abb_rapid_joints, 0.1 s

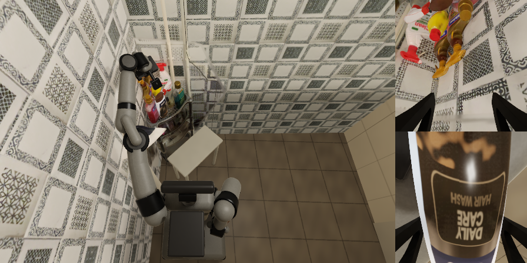R joints 47 2 9 -79 -58 20 -25, 33 -184 -435, -1 0 -100, 59 -80 0, 79. L joints -115 19 -76 -23 -7 -54 -83, 552 228 490, 40 30 -86, -63 78 -2, 59. Camera -158 -35 1229, 47 0 -88, 0 -100 0
T_ROB_R: MoveAbsJ [47.2,2.0,8.9,-78.5,-57.9,20.0,-25.3], vmax, fine, tool0;
T_ROB_R: g_MoveTo 79.5;
T_ROB_L: MoveAbsJ [-114.8,19.2,-76.0,-23.1,-6.7,-54.2,-82.9], vmax, fine, tool0;
T_ROB_L: g_MoveTo 58.8;

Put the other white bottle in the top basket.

T_ROB_R: MoveAbsJ [47.8,3.9,7.7,-81.8,-59.4,20.9,-27.6], vmax, fine, tool0;
T_ROB_R: g_MoveTo 39.0;
T_ROB_L: g_MoveTo 60.0;
